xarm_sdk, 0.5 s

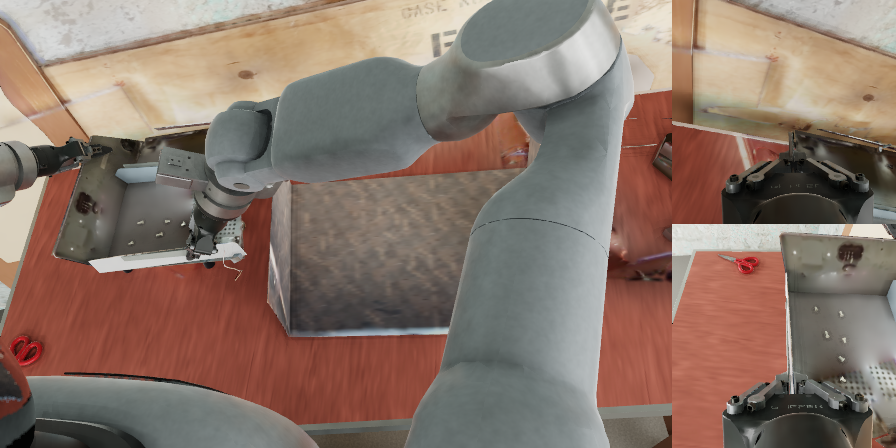R 383 206 122, -5 58 -81, 99 11 2, 7. L 589 413 133, 70 -19 -69, 12 -92 37, 2. Camera -5 -206 857, 50 21 -84, 11 -98 -18
right.set_servo_cartesian([383.0, 206.0, 121.6, 178.4, -35.6, 97.3])
right.set_gripper_position(60)
left.set_servo_cartesian([589.0, 413.4, 132.8, 152.1, -38.3, 25.5])
left.set_gripper_position(20)

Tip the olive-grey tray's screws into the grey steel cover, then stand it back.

right.set_servo_cartesian([384.2, 206.4, 123.0, 178.3, -35.7, 97.3])
right.set_gripper_position(0)
left.set_servo_cartesian([591.9, 411.9, 139.3, 151.5, -38.7, 25.8])
left.set_gripper_position(0)
